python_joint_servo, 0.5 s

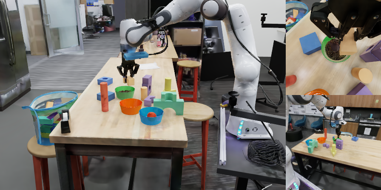R joints -11 18 2 -104 0 124 36, 627 -102 105, -1 2 -100, -72 -69 -1, 32. Camera 202 1276 569, 22 -91 -36, -97 -24 0
arm.servo_j([-0.196, 0.316, 0.032, -1.817, 0.006, 2.156, 0.635])
arm.gripper.move(0.032)

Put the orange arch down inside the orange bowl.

arm.servo_j([-0.010, 0.150, 0.112, -2.049, -0.036, 2.222, 1.073])
arm.gripper.move(0.000)
